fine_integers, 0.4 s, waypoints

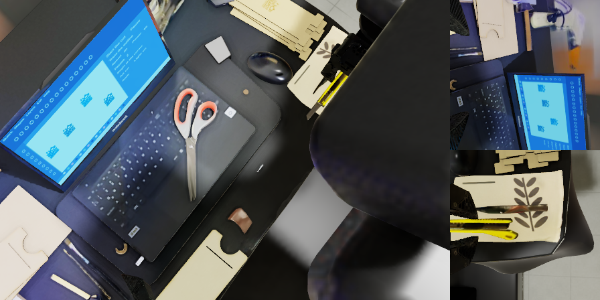R 166 -289 52, 0 2 -100, -100 -2 0, 25. L 262 326 203, 78 -23 -58, -26 -96 3, 95. Camera 138 134 1007, 13 -16 -98, -77 -64 0
16617,-28932,5153,-22335,21927,169,2523,26242,32649,20329,26496,-3366,13588,9460

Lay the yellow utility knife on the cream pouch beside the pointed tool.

16721,-34583,4360,-22700,21701,-30,0,26242,32649,20329,26496,-3366,13588,9460
